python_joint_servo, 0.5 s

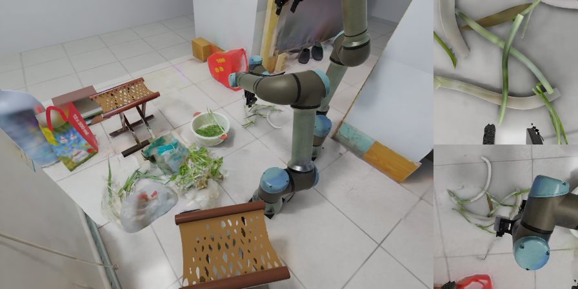R joints -58 -88 -29 -144 80 49, 352 -234 699, 22 -6 -97, 29 96 1, 87. L joints -123 -113 -91 -66 91 -96, 459 -205 140, 1 1 -100, -90 44 0, 26. Camera -152 790 1014, 45 -49 -74, -74 -67 0
right.servo_j([-1.011, -1.539, -0.513, -2.512, 1.394, 0.854])
right.gripper.move(0.087)
left.servo_j([-2.141, -1.970, -1.584, -1.153, 1.591, -1.672])
left.gripper.move(0.026)

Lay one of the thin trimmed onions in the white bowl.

right.servo_j([-1.066, -1.580, -0.462, -2.535, 1.404, 0.817])
left.servo_j([-2.191, -2.042, -1.586, -1.080, 1.573, -1.766])
